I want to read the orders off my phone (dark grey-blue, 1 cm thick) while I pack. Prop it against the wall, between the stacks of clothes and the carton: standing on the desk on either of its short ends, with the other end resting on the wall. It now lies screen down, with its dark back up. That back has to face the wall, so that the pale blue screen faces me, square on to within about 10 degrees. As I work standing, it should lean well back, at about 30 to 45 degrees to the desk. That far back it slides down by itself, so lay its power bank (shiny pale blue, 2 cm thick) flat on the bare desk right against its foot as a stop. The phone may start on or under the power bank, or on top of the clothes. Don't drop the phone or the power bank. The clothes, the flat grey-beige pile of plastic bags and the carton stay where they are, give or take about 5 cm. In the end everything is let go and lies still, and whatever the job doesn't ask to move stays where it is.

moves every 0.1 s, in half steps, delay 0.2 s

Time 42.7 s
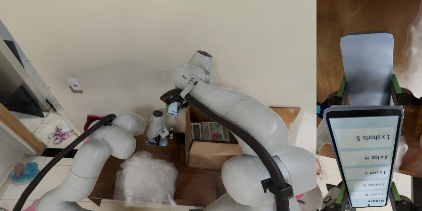C547 R517675399464593494593536500064e566602285 L494792419497600500495500400063e449652341

L518520527500506494490
L518518523500506494490
L518518521500506494490
L518518521500506494490
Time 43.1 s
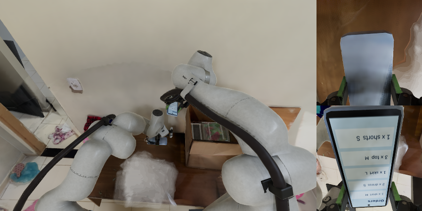C547 R517675399464593494593536500064e566602285 L494792420497600500494500400063e449653342

L516514521500504494490
L514508521500504494490
L509500517
L507496512
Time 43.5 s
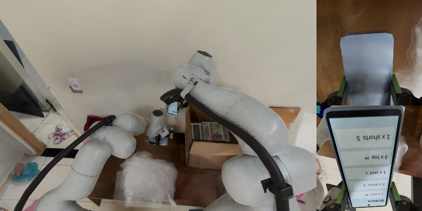C547 R517675399464593494593536500064e566602285 L496795421499600500492499400063e449655343

L504494504
L502494496
L502496494
L500498494
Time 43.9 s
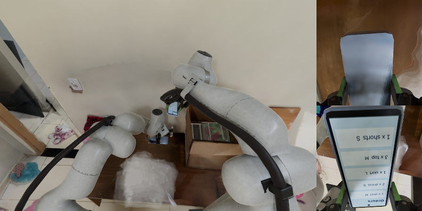C547 R517675399464593494593536500064e566602285 L496795423500600500491500400063e448657344

L498498494
L498498494
L498498494
L498498494
L498498494
L498498494
L498498496
L498496496
L500496498
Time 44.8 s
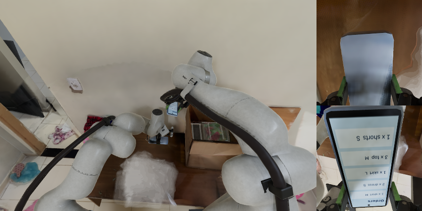C547 R517675399464593494593536500064e566602285 L497795423500600499491499400063e448657344

L500494498
L500494500
L498496500
hold
hold
